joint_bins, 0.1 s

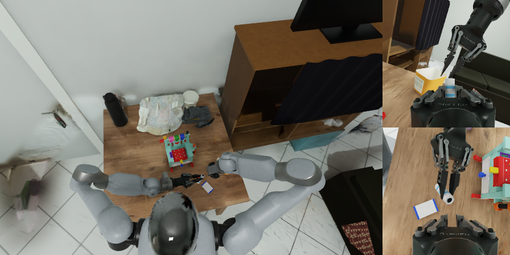R joints 63 46 -121 124 42 -20 -27, 366 -146 143, 16 27 -95, 91 34 25, 17. L joints 1 -41 91 -112 -74 -25 0, 341 -106 137, 29 -94 -18, -89 -33 31, 20. Camera -81 -37 1403, 52 0 -86, 3 -100 2

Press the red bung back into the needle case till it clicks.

120 122 128 124 133 132 133 81 128 128 128 128 128 128 128 0
